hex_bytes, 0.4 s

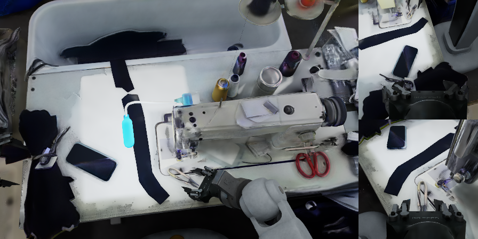R 27 1041 203, -56 77 32, 50 0 87, 53. L -393 867 202, 41 91 -3, -9 1 -100, 89. Camera 1075, 0 94 35, 100 0 0

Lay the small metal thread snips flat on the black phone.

8048058008008008007DB7ED8207A38148227C31F9
